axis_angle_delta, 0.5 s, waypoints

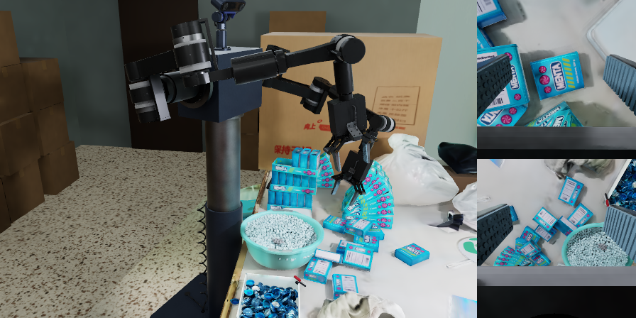R 600 -144 464, 14 16 -98, -71 -67 -21, 82. L 465 260 154, -25 -20 -95, -94 30 19, 83. Base. Camera 890 -1252 884, -49 80 -34, 85 52 0

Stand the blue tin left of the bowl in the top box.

right position: 0.0 0.0 0.0; gripper: 8.4
left position: 7.7 -2.5 -5.7; rotation: 0.60 -0.68 0.41 20.8; gripper: 8.4
base: 0.0 0.0 -0.1
